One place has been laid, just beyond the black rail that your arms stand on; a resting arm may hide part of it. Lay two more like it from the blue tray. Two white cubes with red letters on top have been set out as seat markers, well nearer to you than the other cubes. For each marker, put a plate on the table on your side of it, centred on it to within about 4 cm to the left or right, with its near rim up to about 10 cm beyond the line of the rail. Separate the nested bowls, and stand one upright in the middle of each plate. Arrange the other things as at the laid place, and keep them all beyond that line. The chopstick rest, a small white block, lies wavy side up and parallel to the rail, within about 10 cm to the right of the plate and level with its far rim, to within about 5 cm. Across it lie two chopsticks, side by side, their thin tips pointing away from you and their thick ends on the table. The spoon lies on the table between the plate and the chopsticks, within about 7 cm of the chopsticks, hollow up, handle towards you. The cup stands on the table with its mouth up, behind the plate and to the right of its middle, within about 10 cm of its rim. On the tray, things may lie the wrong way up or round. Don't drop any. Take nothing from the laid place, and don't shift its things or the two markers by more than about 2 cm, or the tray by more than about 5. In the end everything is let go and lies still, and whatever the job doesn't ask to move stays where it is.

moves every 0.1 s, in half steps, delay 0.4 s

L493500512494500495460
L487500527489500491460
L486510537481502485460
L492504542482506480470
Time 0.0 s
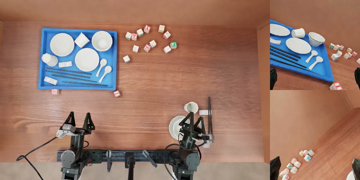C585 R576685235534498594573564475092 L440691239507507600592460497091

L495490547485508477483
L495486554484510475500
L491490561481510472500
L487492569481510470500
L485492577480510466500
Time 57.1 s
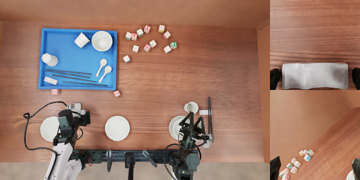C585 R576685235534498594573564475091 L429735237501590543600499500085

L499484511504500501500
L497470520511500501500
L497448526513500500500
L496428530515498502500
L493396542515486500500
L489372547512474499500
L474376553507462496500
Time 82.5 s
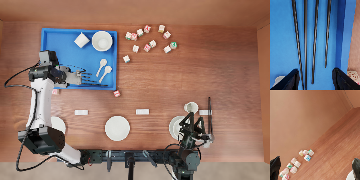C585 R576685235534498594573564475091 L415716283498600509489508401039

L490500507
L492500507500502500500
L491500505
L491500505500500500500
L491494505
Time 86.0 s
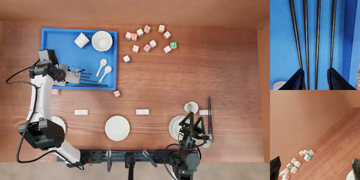C585 R576685235534498594573564475091 L412721285499600507485507401023

L502576491485500498500
L502568491487500498500
L500560492489500499500
L501562489487500498500
L501566489487500498500
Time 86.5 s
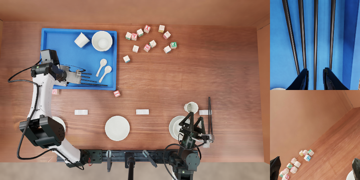C585 R576685235534498594573564475091 L412725285499600504485504401018

L502570487485500498500
L501564489487500498500
L501556489489500497500
L501550489489500499500
L501546489489500499500
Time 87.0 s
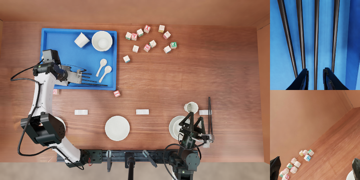C585 R576685235534498594573564475091 L412728285499600503485503401018

L501546489489500499500
L501546489489500499500
L500540492491500498500
L500522494
L499510496
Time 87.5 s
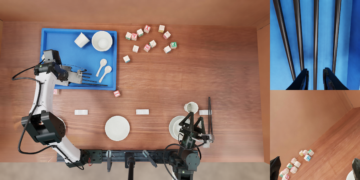C585 R576685235534498594573564475091 L412730285500600502485502401018

L499510496
L499510496
L499510496
L499510496
L499510496
L499510496
L499510496
L499510496
L499510496
L499506496498500501482
L499502496498500501482
L499482498501500502500
L498462501502500501500
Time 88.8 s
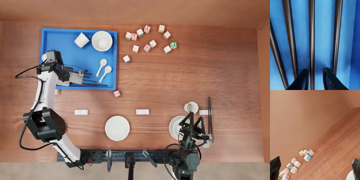C585 R576685235534498594573564475091 L413735284500600498485498401018

L500444500501500502500
L498424501500500500497
L496432509
L496450514509500504497
L498462509507500502497
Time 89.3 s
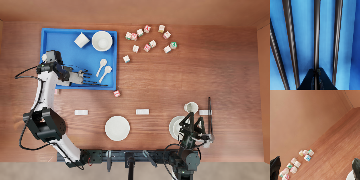C585 R576685235534498594573564475091 L413734284501600497485497401004

L498464507507500502497
L498464509507500502497
L498464509507500502497
L498466509507500502497
L500472506507500502497
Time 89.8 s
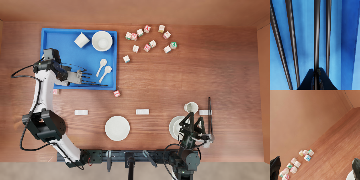C585 R576685235534498594573564475091 L413730284501600495485495401004

L499476504507500502497
L499480504
L501488502
hold
L501504498
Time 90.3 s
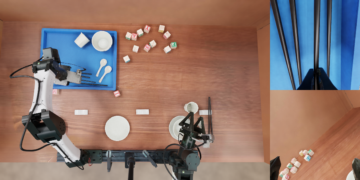C585 R576685235534498594573564475091 L412727284501600496485497401004

L501504498
L501504498
L501504496
L499504496
L499504496
L501504496
L501504496
L501504496
L501502496
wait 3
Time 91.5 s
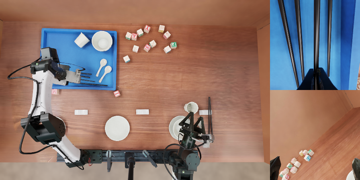C585 R576685235534498594573564475091 L412725285500600498485498401004

hold
L521484486496490499497
L541470469494480500497
L545468470496478499497
L562470471498474501497
L571478467498468501497
L578484460498464499497
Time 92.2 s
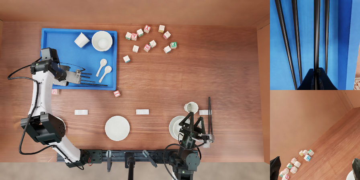C585 R576685235534498594573564475091 L413724283500600497487497401004

L580488460500460500497
L580492460500458500497
L582496461500456500497
L582500461500456500497
L582502461500456500497
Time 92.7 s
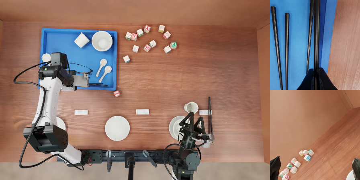C585 R576685235534498594573564475091 L425718274500600495503495400004

L580502460502456499497
L580504460502454499497
L582504459499454498497
L580504460499454498497
L582506461499454498497
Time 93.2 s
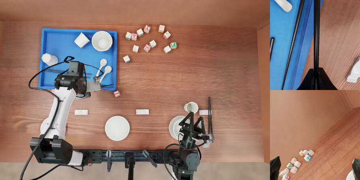C585 R576685235534498594573564475091 L441717265500600496525496403004

L584504459501454498497
L582504461501454498497
L582504459499454498497
L582506459499454498497
L580506460499454498497
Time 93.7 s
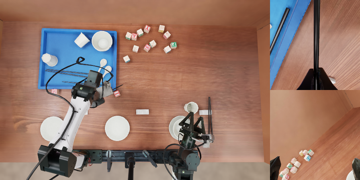C585 R576685235534498594573564475091 L457716256499600497547498412004

L580506462499454498497
L584504467501454498497
L583504469501456498497
L585506469502456499497
L588506472502454499497
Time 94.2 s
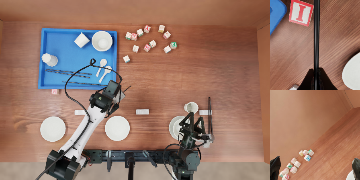C585 R576685235534498594573564475091 L473716248499600498566500425004

L589506476502456499497
L589510476502454499497
L587516470498454501497
L588518466498454501497
L588522466499454502497
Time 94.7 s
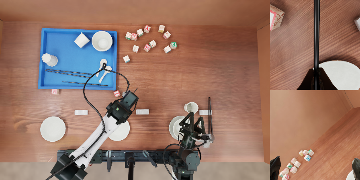C585 R576685235534498594573564475091 L488716239499600501581501442004

L587528464499454502497
L587532464499454502497
L579544464499454502497
L575554465501454504497
L566558470499458504497
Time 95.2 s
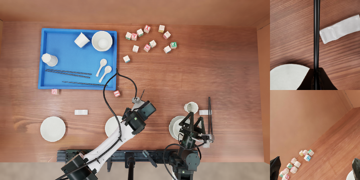C585 R576685235534498594573564475091 L505716232501600502593500463004

L546568478500462506497
L523572485500466506497
L509566489498474509497
L496570487497482511497
L492572488497490511497
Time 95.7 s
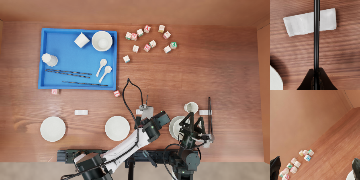C585 R576685235534498594573564475091 L518723223499600502599502486004

L492570488497494511497
L490556488495498512497
L504534499500498506497
L516518512504498499497
L516516512
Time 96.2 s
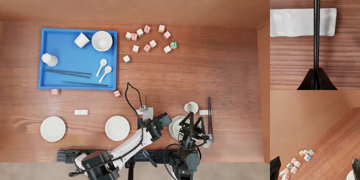C585 R576685235534498594573564475091 L520730223500600502600500499004

L510518507
L506518507
L506518507
L506518507
L506518505
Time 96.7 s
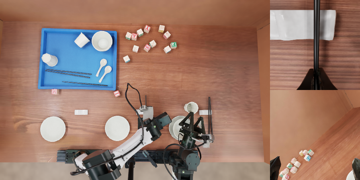C585 R576685235534498594573564475091 L521732223501600503600499500004

L506516505
L506512505
L507506504
L502504501
L501504498
L499504498
L499504498
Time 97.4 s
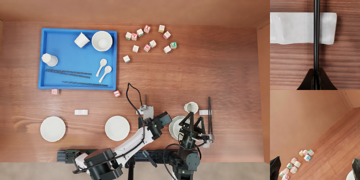C585 R576685235534498594573564475091 L522733224500600504600500501004

L499504496
L499504496
L499504496
L499504496
L499504496
L499504498
L499504498498500501514
L499504498498500501507
hold
L502492499
L499492498
L499494498
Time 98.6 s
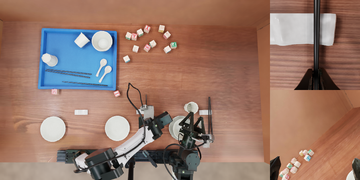C585 R576685235534498594573564475091 L522734224499600504600501501010

L500494500
L509476504500500494500
L517460508504500491500
L525438514506500486500
L525418515508498485500
L505390524508484485500
L484368532508470485500
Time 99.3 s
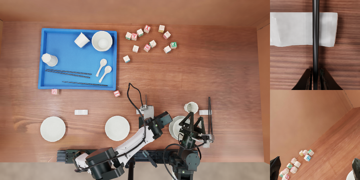C585 R576685235534498594573564475091 L522735224499600504600500501011

L461386538508462485500
L443414546507458488500
L423444543502458493500
L436468523499470498500
L434478524500470500500
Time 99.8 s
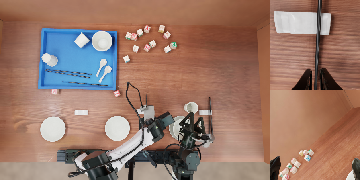C585 R576685235534498594573564475091 L521722225501600504600499507011

L429478527501470498500
L413474538503464497500
L409474544505462494500
L410478543505462494500
L411484539503462495500
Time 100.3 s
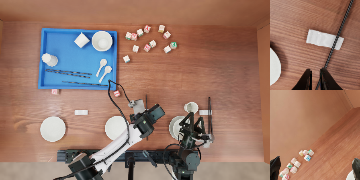C585 R576685235534498594573564475091 L511715232503600506596496528011

L439486526503472497500
L441488526505474496500
L432488530505470496500
L415488537505464496500
L437486527505474496500
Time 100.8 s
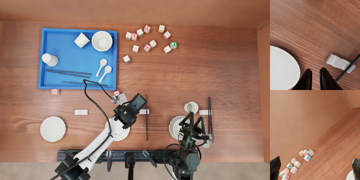C585 R576685235534498594573564475091 L494713241502600506586495550011

L439488526505474496500
L432490530505472496500
L415490537505464496500
L438488524505474496500
L443488527505476496500
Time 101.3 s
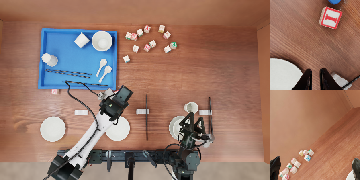C585 R576685235534498594573564475091 L483712247502600507576494565011

L440488536507472496500
L427486551507466496500
L443486542507474496500
L445488541507474496500
L438492543505472496500
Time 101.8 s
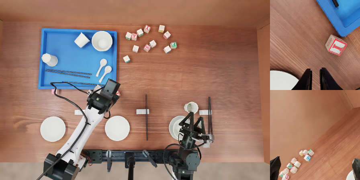C585 R576685235534498594573564475091 L471713254501600508564493577011

L423494552505466496500
L443496540503474497500
L444498537503474497500
L437498541505470496500
L420498548505464496500
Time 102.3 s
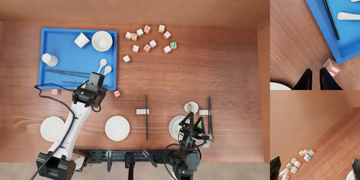C585 R576685235534498594573564475091 L458712261501599510548491587011

L440498538503474497500
L444502537503474497500
L444504537503474497500
L440506536504472499500
L448504530504476499500
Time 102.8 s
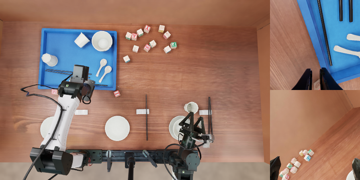C585 R576685235534498594573564475091 L445712269501599511531490595011

L464510525504482499500
L473514522504484499500
L477518521502486499500
L480516516502486499500
L482514516502490499500
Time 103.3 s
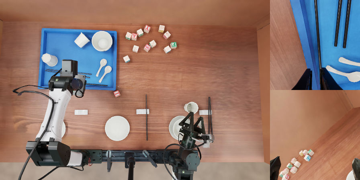C585 R576685235534498594573564475091 L435715274500599511517489598011

L485512513502492499500
L486514510500492500500
L488514510498494499500
L488512508498494499500
L488506510
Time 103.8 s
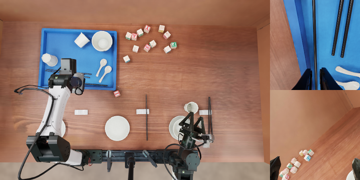C585 R576685235534498594573564475091 L433719276500599510512490599011

L488498508
L488496508502494499500
L488496508502494499500
L487496506
L491498505
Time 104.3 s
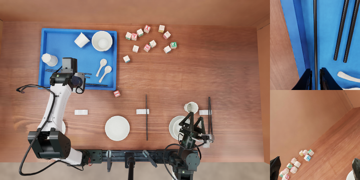C585 R576685235534498594573564475091 L433722276500600508511492599011

L496498501
L498500501
hold
hold
hold
